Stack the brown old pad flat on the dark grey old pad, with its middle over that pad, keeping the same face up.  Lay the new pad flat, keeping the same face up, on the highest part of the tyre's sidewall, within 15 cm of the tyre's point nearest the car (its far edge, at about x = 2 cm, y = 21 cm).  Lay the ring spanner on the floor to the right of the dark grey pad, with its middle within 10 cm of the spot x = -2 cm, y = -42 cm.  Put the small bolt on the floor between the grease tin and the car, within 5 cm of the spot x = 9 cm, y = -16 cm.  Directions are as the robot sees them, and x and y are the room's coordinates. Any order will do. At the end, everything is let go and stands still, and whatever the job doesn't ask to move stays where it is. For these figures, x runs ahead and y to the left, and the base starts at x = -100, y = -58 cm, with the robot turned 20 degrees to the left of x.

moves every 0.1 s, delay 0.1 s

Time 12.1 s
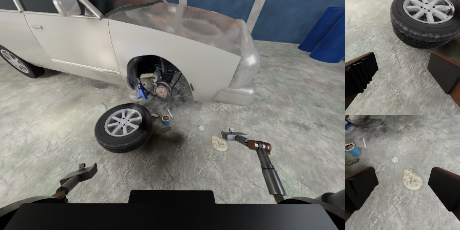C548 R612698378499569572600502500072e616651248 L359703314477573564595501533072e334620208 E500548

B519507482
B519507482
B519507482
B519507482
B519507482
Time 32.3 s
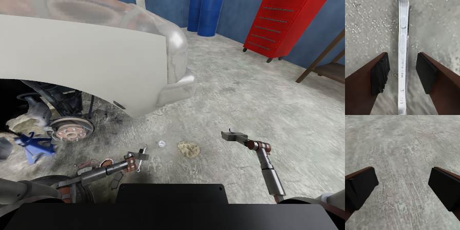C549 R613701378498569572600502501072e618653248 L437743346505593537599501485038e378650269 E500548

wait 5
L496490499
L493479498
L480472495501493500529
L469470493502486500529
L457471489503479500509
L448471487504474500500
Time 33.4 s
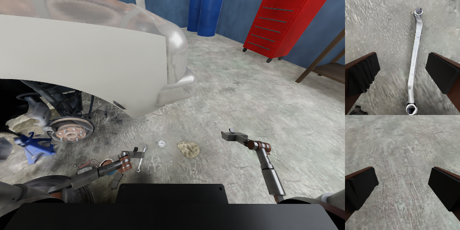C549 R613701378498569572600502501072e618653248 L427729344499592540600501500067e372650263 E500548

L446476485505471501500
L447480486505469501500
L448484486504469501500
L449487487504469502500
L452491487503469503500
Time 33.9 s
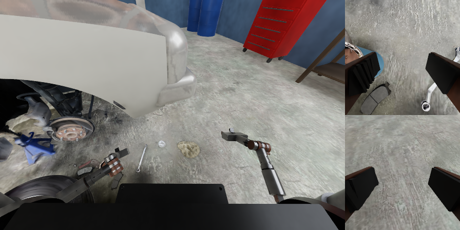C549 R613701378498569572600502501072e618653248 L398718337474588540584500554067e371651246 E500548

L452493487503468503500
L452496487503469504500
L451498487503469504500
L450502487502468504500
L448505487502468505500
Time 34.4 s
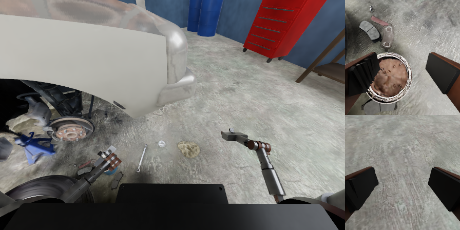C549 R613701378498569572600502501072e618653248 L371715330448583522539500592067e379652243 E500548

L446508487501469505500
L444510486500469504500
L446511487500473504500
L449512487500477504500
L456511489500482503500
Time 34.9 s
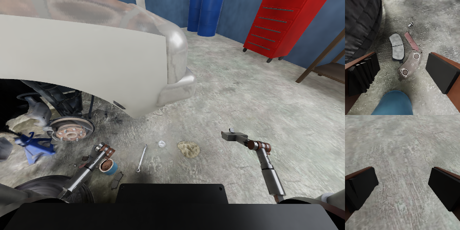C549 R613701378498569572600502501072e618653248 L343720322438578490484500599067e381652252 E500548

L462509491499486502500
L470507493499492501500
L475506495
L487503497
L496501499
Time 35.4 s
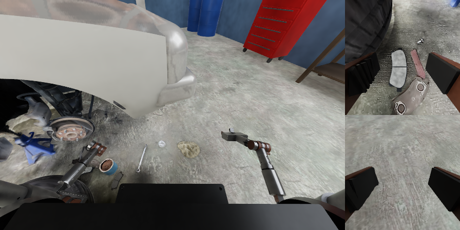C549 R613701378498569572600502501072e618653248 L326724318439576479468500595067e376650258 E500548

hold
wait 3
L503512497500502500500
L506523495500504500500
L505528494500505500500
L503527497500505500500
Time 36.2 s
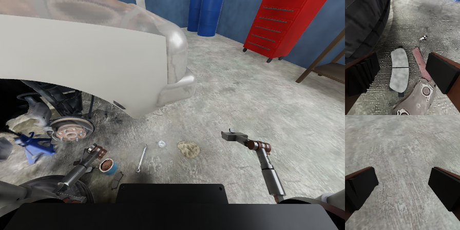C549 R613701378498569572600502501072e618653248 L327730317438576482471499596067e376650257 E500548

L501523498
L500520499
L500515500
L500510500
L500505500500500500460
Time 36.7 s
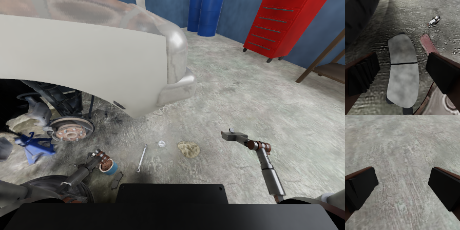C549 R613701378498569572600502501072e618653248 L328741315438576484475500597067e376650258 E500548

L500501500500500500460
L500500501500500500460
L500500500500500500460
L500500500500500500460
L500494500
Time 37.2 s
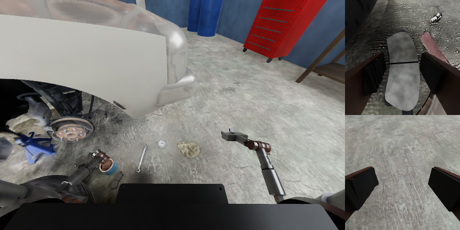C549 R613701378498569572600502501072e618653248 L328742316438576484475500597049e376650259 E500548

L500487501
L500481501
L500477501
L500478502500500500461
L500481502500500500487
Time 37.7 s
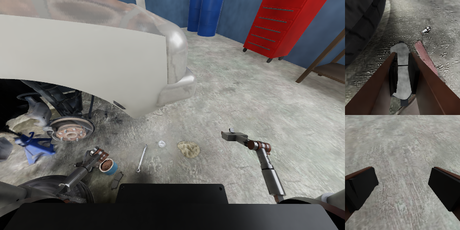C549 R613701378498569572600502501072e618653248 L328733317438576484475500597007e376650256 E500548

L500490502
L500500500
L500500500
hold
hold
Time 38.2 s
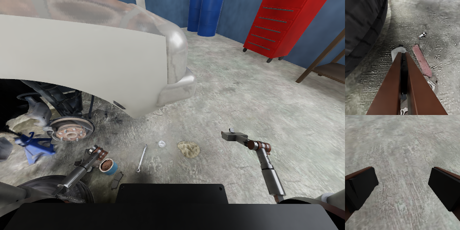C549 R613701378498569572600502501072e618653248 L328730317437576484475500597000e376651255 E500548

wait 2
L500500500501499497540
L500500500502498495540
L499499500502497494540
L499499500502497494527
L498500500502498494514
L499500500501498495500
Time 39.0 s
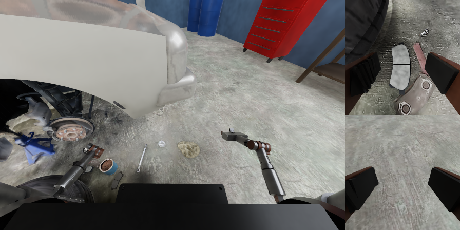C549 R613701378498569572600502501072e618653248 L328729317446583484471500596065e375650254 E500548

hold
hold
hold
hold
L499509499501501497500
L498518497502502495500
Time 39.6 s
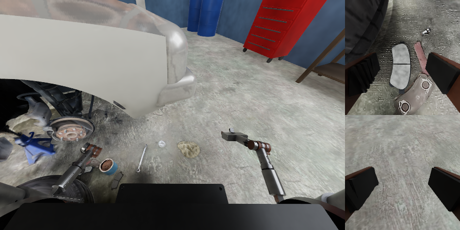C549 R613701378498569572600502501072e618653248 L328730317450585484470500595067e374650254 E500548

L498520496501502495500
L499520498501502496500
L499516499
L499513498
L500511499
